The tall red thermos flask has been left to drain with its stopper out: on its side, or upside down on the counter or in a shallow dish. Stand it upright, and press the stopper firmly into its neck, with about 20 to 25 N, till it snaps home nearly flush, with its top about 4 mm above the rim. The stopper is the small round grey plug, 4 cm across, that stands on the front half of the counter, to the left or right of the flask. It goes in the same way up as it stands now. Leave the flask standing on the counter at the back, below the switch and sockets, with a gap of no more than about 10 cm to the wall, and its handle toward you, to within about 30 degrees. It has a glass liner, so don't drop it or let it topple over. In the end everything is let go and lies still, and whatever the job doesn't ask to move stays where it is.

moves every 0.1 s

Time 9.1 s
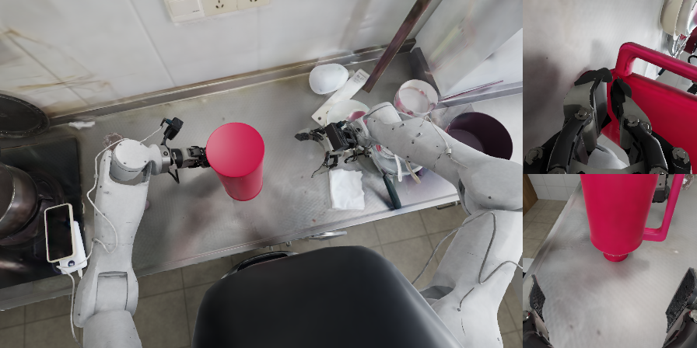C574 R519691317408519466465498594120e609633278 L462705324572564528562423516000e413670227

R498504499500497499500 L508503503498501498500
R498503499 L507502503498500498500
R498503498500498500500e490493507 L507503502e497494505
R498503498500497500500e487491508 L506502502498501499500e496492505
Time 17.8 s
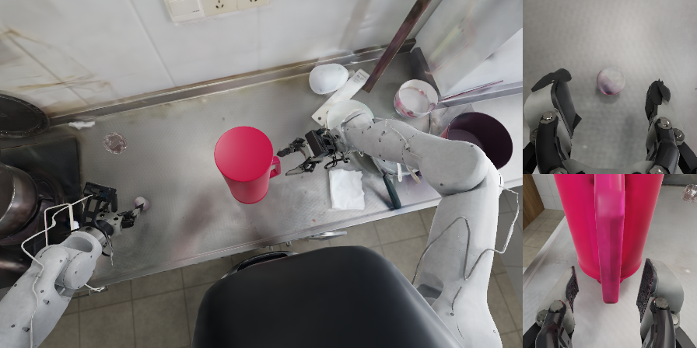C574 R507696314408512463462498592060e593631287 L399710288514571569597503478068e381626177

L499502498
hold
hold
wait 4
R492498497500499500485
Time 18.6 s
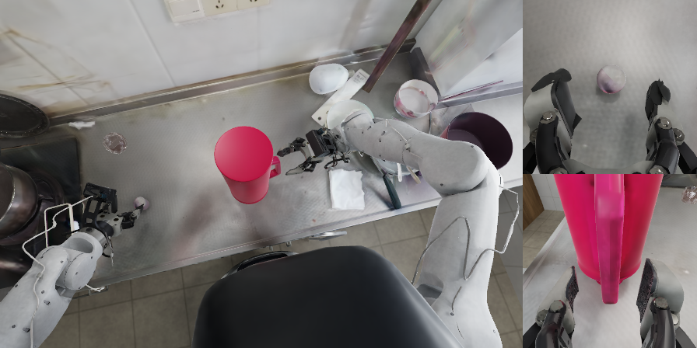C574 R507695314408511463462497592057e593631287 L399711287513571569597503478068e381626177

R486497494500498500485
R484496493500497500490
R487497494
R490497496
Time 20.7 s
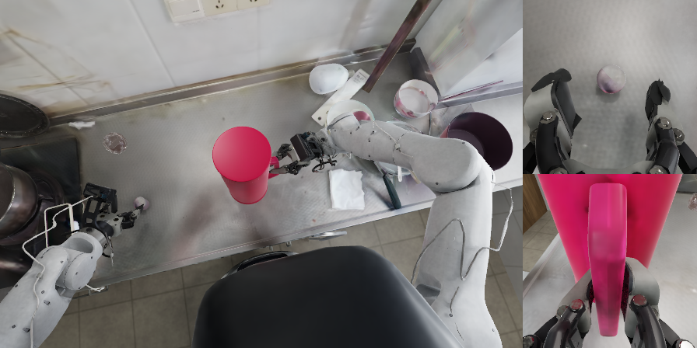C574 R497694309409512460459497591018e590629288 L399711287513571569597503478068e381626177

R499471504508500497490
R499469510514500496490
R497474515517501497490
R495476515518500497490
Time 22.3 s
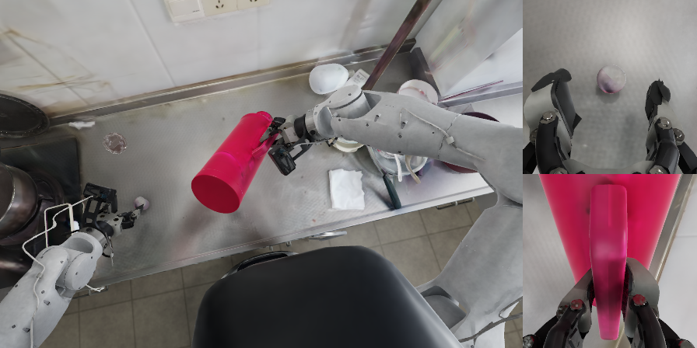C574 R494682327425567501445437555018e596599279 L399711287513571569597503478068e381626177

R493485513518499496490
R493485513519500496490e501491495
R494485512519500496490e502493495
R493484512518499497490
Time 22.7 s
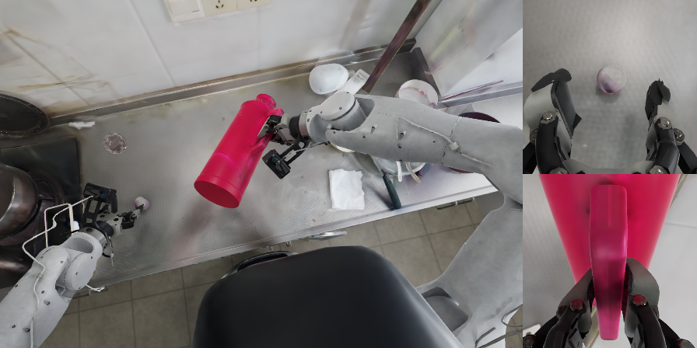C574 R493680331432571518438431537018e595595277 L399711287513571569597503478068e381626177

R492483513519499497490
R493484513519499496490
R494485512519499496490
R494486513519499496490
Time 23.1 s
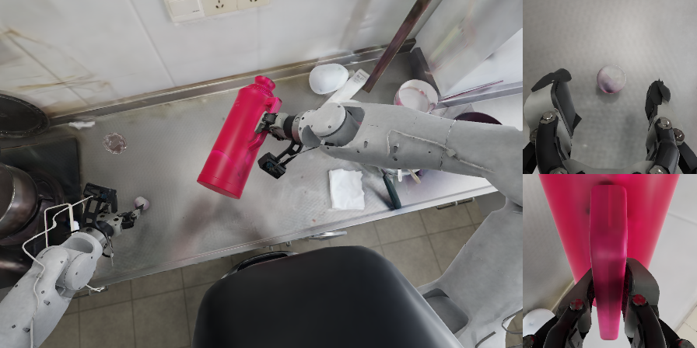C574 R492677336437569536432429518018e592591276 L399711287513571569597503478068e381626177

R494486514519499496490
R494486514519500495490
R494486514519500495490e492497501
R494486513519499496490e492499502
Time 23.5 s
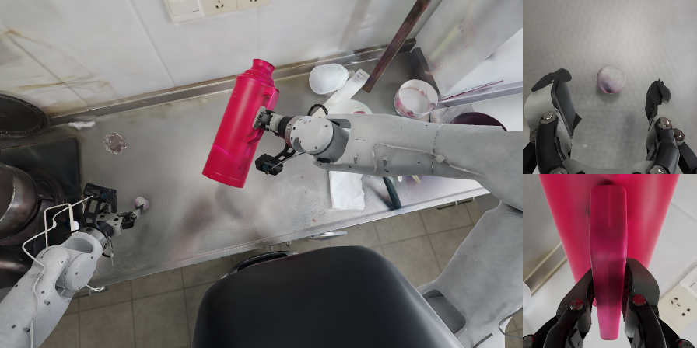C574 R491675341443563553425433499018e588589277 L399711287513571569597503478068e381626177

R493486513519499496490
R493487513519499495490
R495488513519500495490
R495488513519500496490
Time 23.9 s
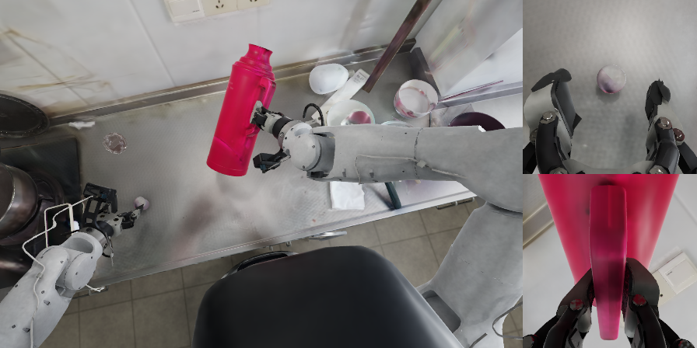C574 R490672346448552568420442483018e581588278 L399711287513571569597503478068e381626177

R495488513519499495490
R495489514519499495490
R496488515519500495490e485507506
R496488516520500495490e485509507
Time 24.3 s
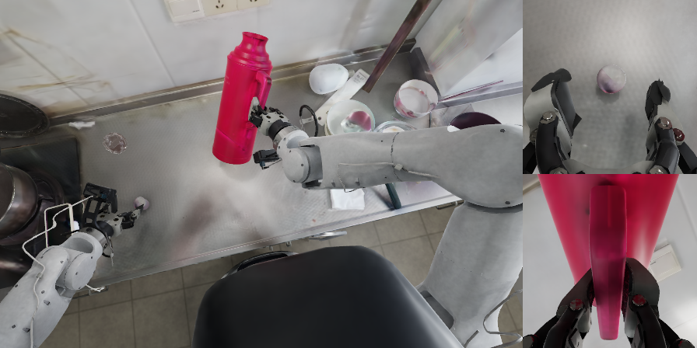C574 R488670350451538579416456469018e574590280 L399711287513571569597503478068e381626177

R495488516520500495490
R495492515520500495490
R497495515519500495490
R497500515520500495490
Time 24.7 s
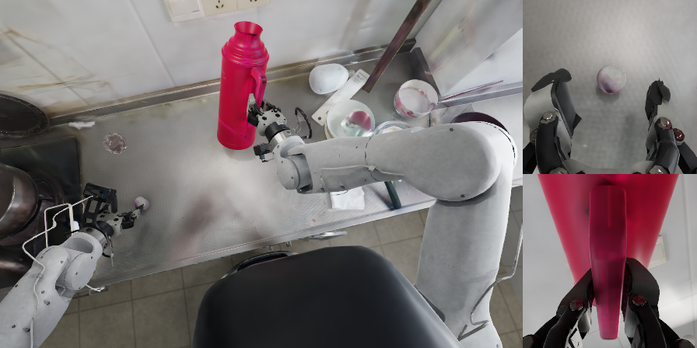C574 R487670354453520586413473459018e565595283 L399711287513571569597503478068e381626177

R497504515520500495490
R497506514518500495490
R497505513515500496490
R498501512514500497490
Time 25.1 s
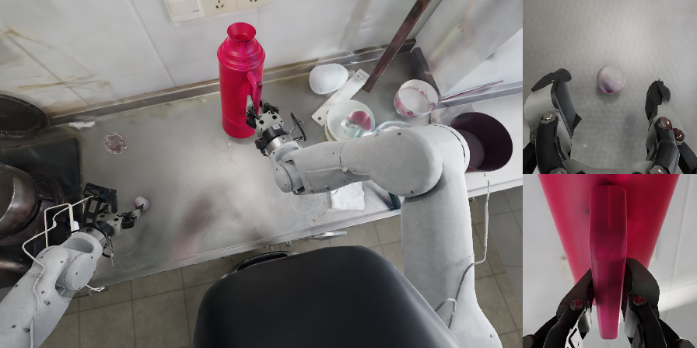C574 R486675358453505588412489454018e557605286 L399711287513571569597503478068e381626177

R499497508509501499490e498514504
R499496507507501499490e501512504
R498494508508500500490
R499494510510500499490
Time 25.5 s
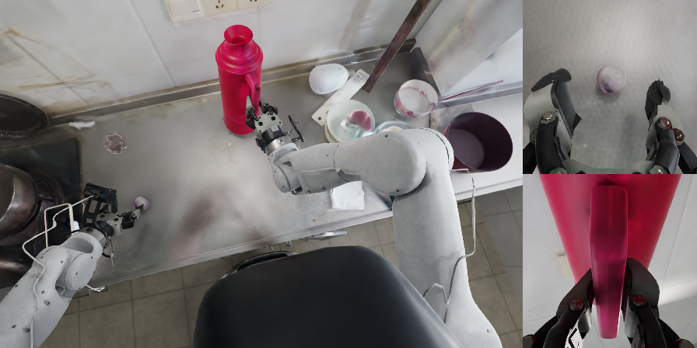C574 R485677360453499589412496453018e556611288 L399711287513571569597503478068e381626177

R499496509510500498490
R499497508510500498490
R499494507508500500490
R500492506505500501490e506506502
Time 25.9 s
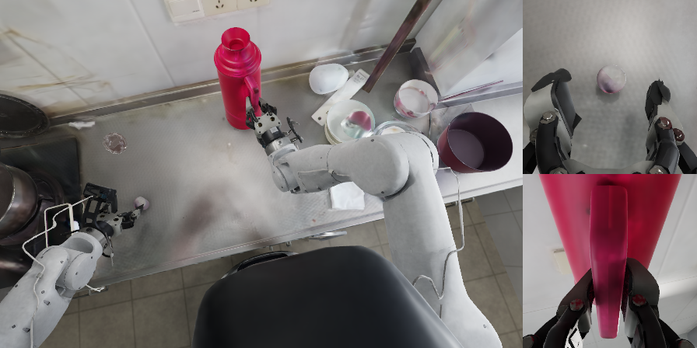C574 R485679361453493588412502453018e554616288 L399711287513571569597503478068e381626177

R500490505503500501490e507502502
R501489505
R500489504
R500489504
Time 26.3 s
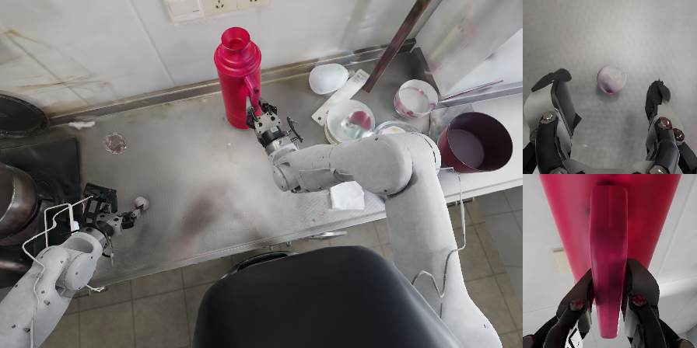C574 R485678361453493588412502453018e555616289 L399711287513571569597503478068e381626177

R500490504
R500493503
R500496501
hold
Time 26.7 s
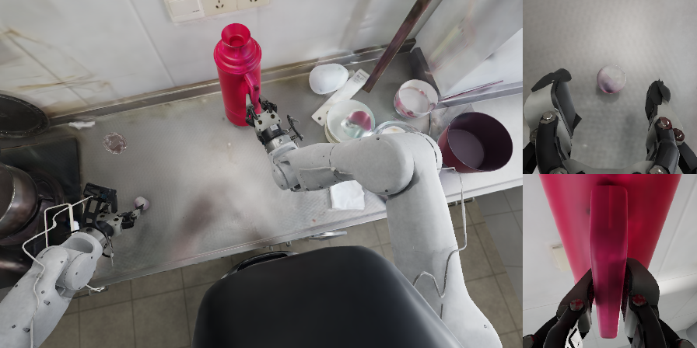C574 R485676362453491588412502453018e555616289 L399711287513571569597503478068e381626177

hold
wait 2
R500506500 L501510504
R500511500500500499490 L503519508
R500512500 L503518506
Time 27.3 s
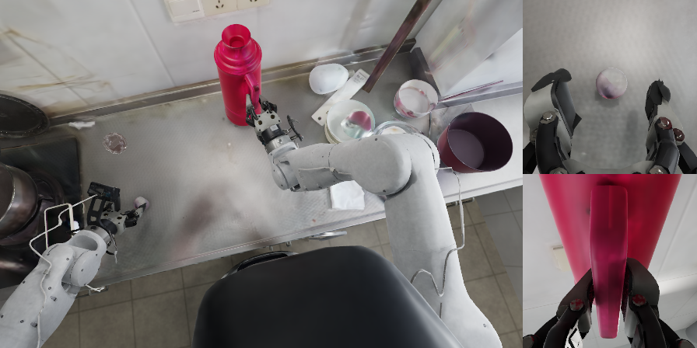C574 R485678362453491588412503453018e555617289 L400715289513571569597504478068e381630178

R500512499 L502514505
R500511500500500498490 L501513505
R500510499e507510502 L502514504
R500509499e509510503 L501511503
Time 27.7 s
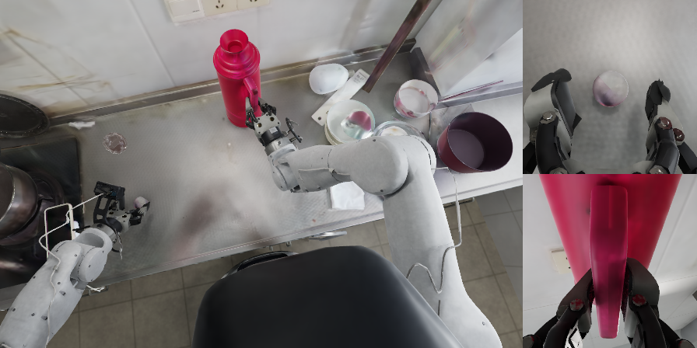C574 R485681362453491588412505453018e555620289 L400720291513571569597503478068e381635180

R501507500 L501507502
R501507500 L501505502
R500506500 L500506501
R500506500 L500507501
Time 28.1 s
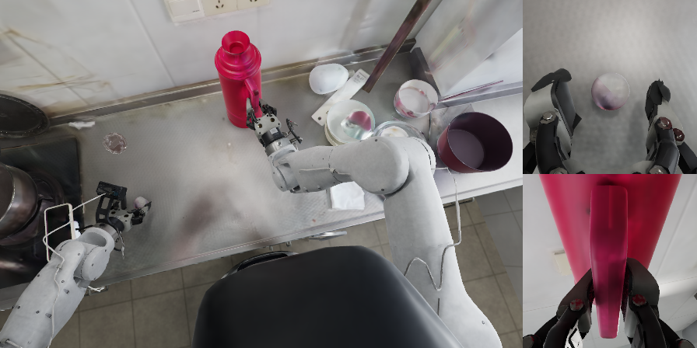C574 R485682362453491588412504453018e557622290 L400722291513571569597503478068e381637181

R499506499 L500507500
R499507499e507508502 L501508500
R499506499e509508502 L501506499
R501505500498501500537 L501503499500501500460
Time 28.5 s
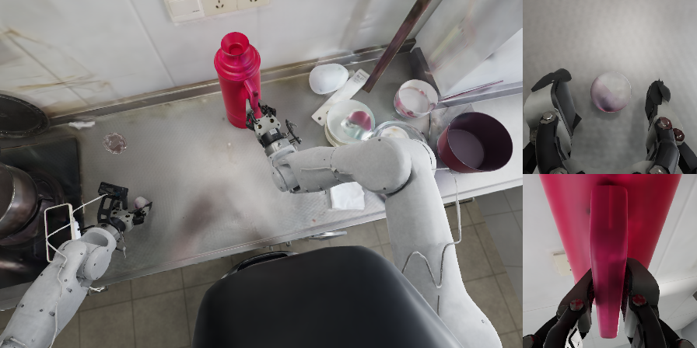C574 R485683362453490588412504453020e558624290 L400724291513571569597504478062e382638181

R501504500498500499537 L501502500500501500460
R500506499498500499531 L500502500500500500460
R502511498497500499511 L501501500500500499463
R502513498497500499500 L501501499500500500463
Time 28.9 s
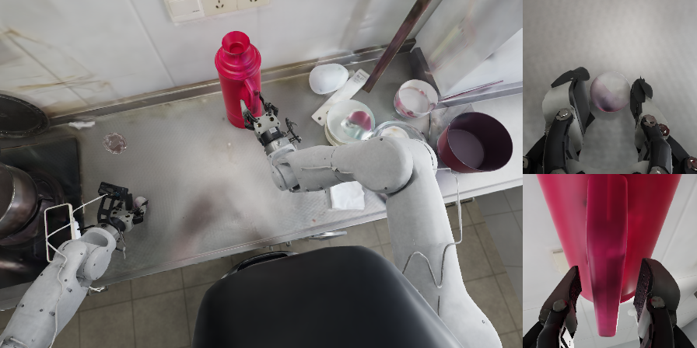C574 R485682363453490588412504453053e559624290 L400724291513571569597504477038e382638181

R501510498 L501501499500500500463
R501506499
R501503499
R500502499
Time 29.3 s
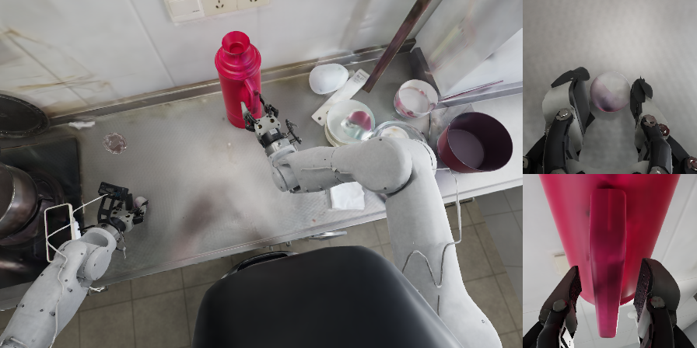C574 R485684362453491588412504453053e559624290 L400724291513571570597504478038e382638181

hold
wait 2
R507499488500500500505 L502486502
R513499476500500500505 L505472504
R515499472 L503461510
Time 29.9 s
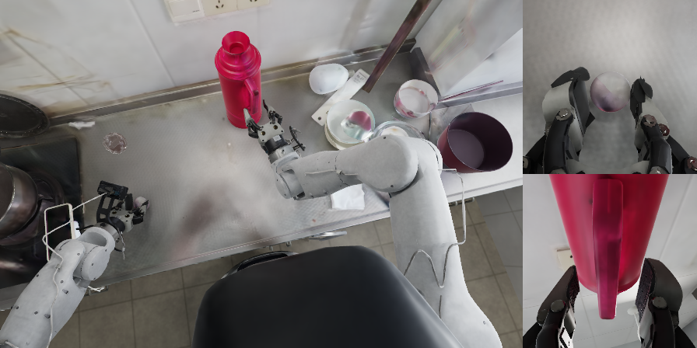C574 R488684356453491588412504453058e562623290 L402719291514572568597502477038e381636180

R517496474e527499502 L505459514
R520495475e534502502 L508460516
R522495477 L510461516
R522495478 L512464519
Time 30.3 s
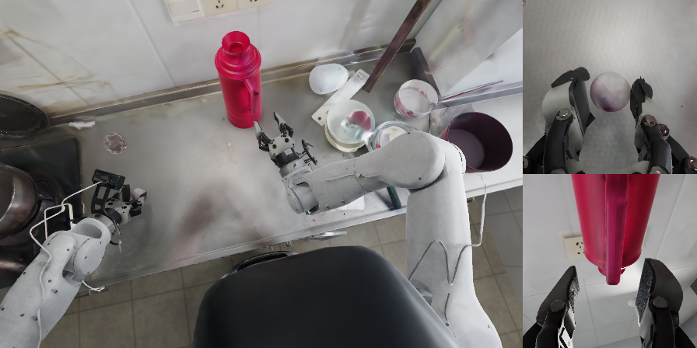C574 R496683346453492588412504453058e572623291 L406706295514572568597503477038e381633181

R524492480e536500497 L515467522
R526491482e542503495 L518468524
R517495490 L518468524
R505498497 L518467525
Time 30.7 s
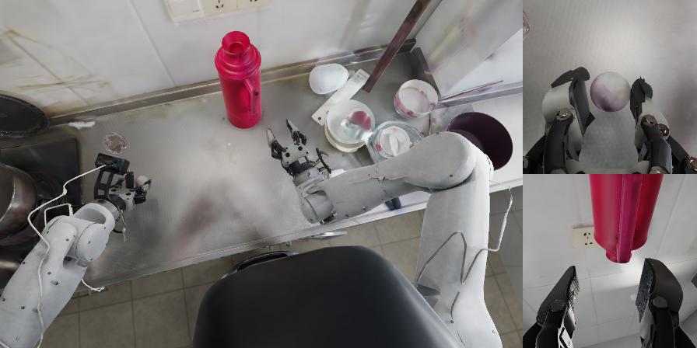C574 R504681340453492588412504453058e584624289 L413696303513572568597503478038e381637186

R499497500e513509497 L519468524e504520519
R499497500e517512497 L519467524e505520522
R502499501 L519468524
L517468524
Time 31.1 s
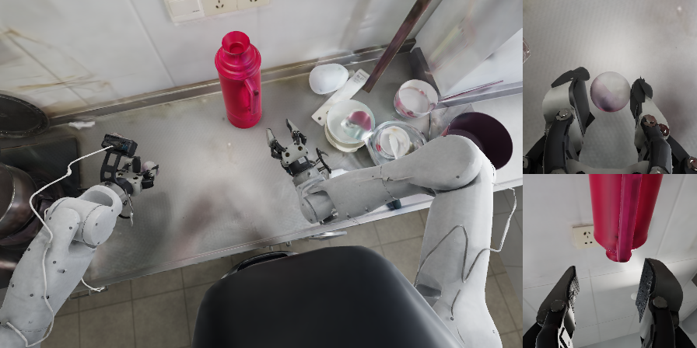C574 R504680340453492588412504453058e587627289 L420686310514572568597503477038e383644195

L516468524
Re515512496 L517468524
Re517514495 L518469523
R503501501 L518469523
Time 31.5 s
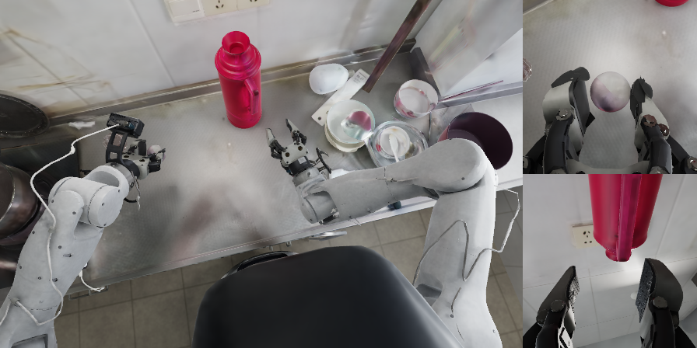C574 R504680340453492588412504453058e590629288 L428676318514572568597503477038e386647206

L518469523
L517470522
Re511510496 L517470522501501500490
Re512511496 L517469522
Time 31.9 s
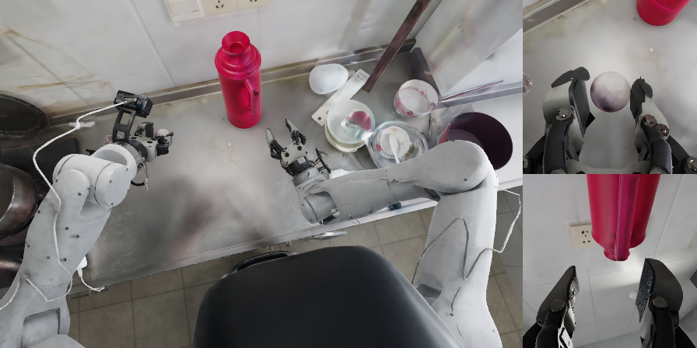C574 R503680340453491588412504453058e592630287 L435666326514572568597503476038e390646218

R502501501 L517469522
L517469522
L518470522
L517469522
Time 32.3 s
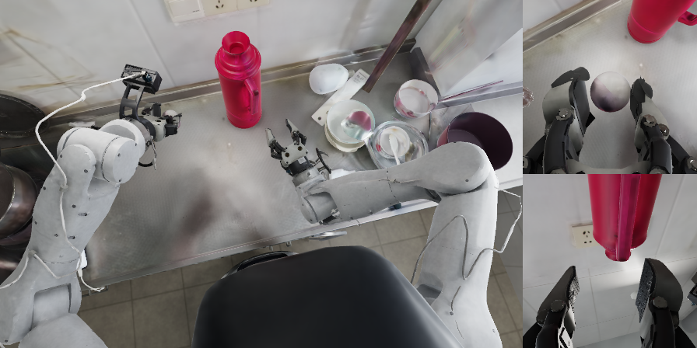C574 R503680340453492588412504453058e593632287 L442657334514572568597503476038e396643230

Re508508496 L517470522
Re508509496 L517469522
L517470521e513476522
L517470521e513473520
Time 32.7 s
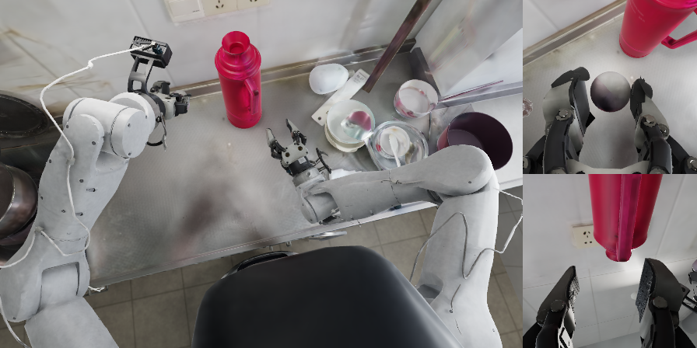C574 R504680340453492588412504453058e595633286 L450647342515572568597503476037e402636240

L516469521
L518470520
L518471521
L518471522e520472517
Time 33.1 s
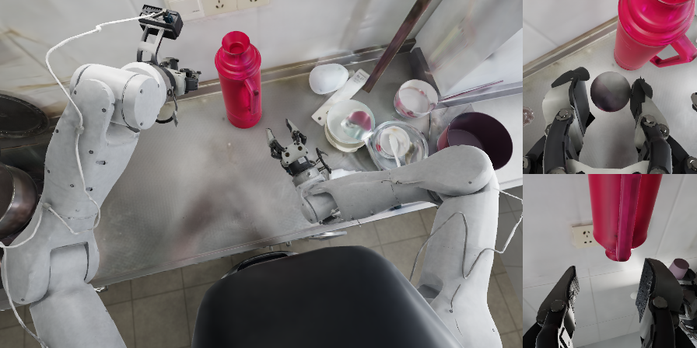C574 R504680340453492588412504453058e595634286 L457637350515572568597503476037e410628248

Re505506497 L518471521e520471515
Re506506497 L518475523
L523481525
L523485525
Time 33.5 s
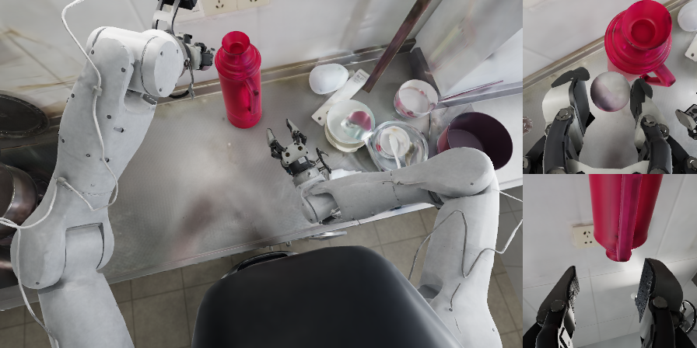C574 R504680340453492588412504453058e596635285 L466630359514572568597503476037e421619254

L523491525
L522497525
L521500523
L513498516
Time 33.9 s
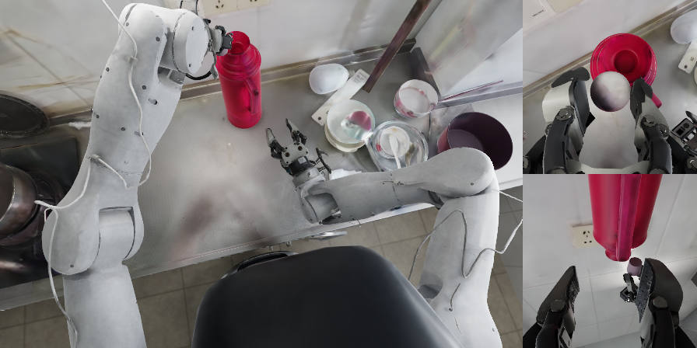C574 R504680340453491588412504453058e596635285 L474630368515572568597504476037e434615259

L510500512
L508503511
L509504510
L507502509
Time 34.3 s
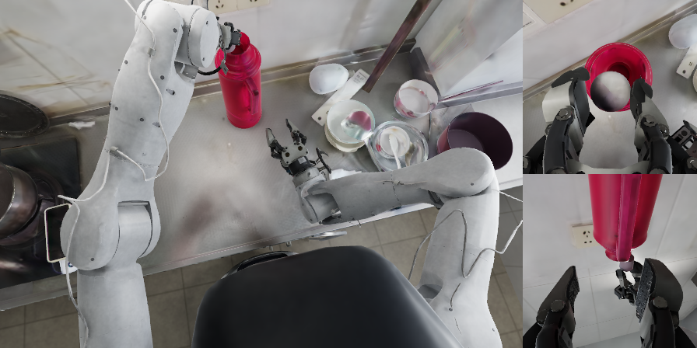C574 R504680340453492588412504453058e596635285 L478633372514572568597503476037e441614260

Re504504498 L506500507
Re504505498 L505499506
L503499505
L503499505
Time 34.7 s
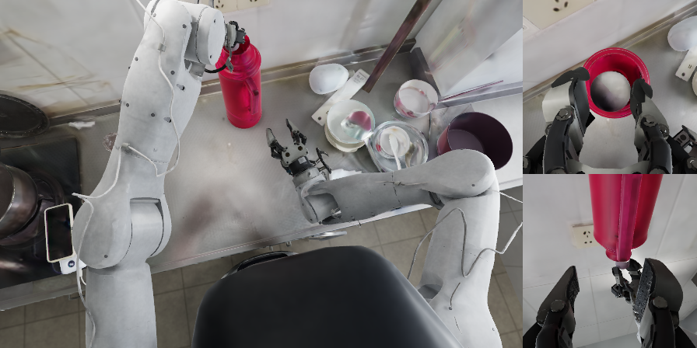C574 R504680340453492588412504453058e597636285 L480634374514572568597503476037e445613260

L503499505
L504499504
L502498503
L501497502
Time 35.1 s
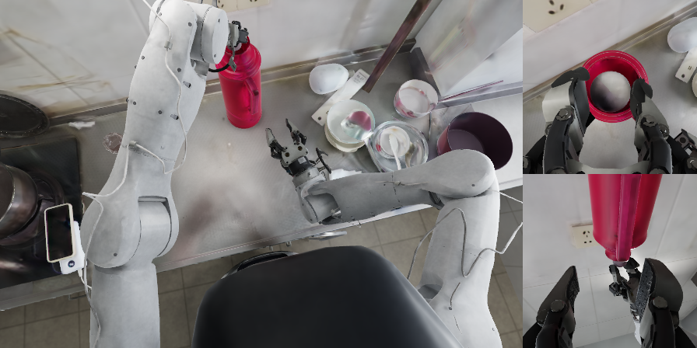C574 R504680340453491588412504453058e597636285 L481635375514572568597503476037e448612260

L500496501
L500496501
L500496501
L500496501
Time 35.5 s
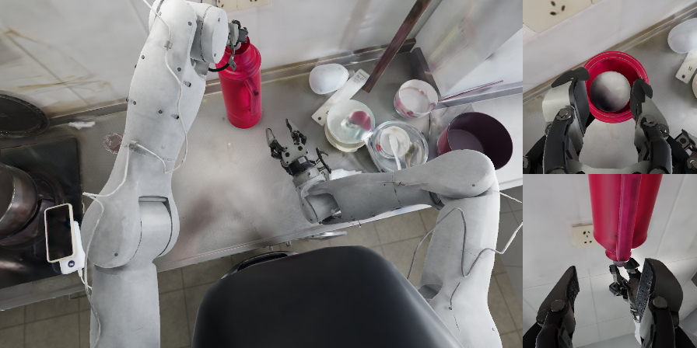C574 R504680340453492588412504453058e597636285 L481635375514572568597504476037e449612260

L501497500
L501498500
hold
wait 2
L501500502
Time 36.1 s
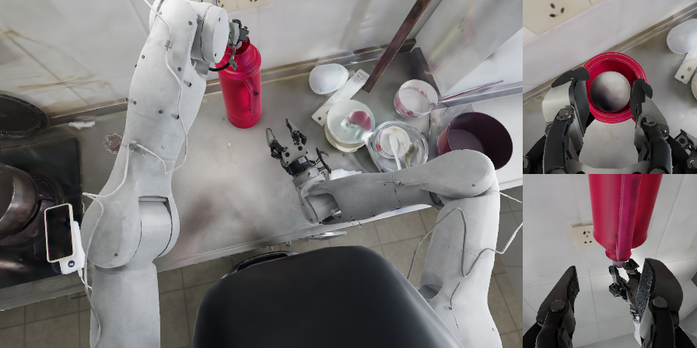C574 R504680340453492588412504453058e597636285 L481634375514571569597503476037e449612260

L502501504
L503506502
L502510500
L501512500
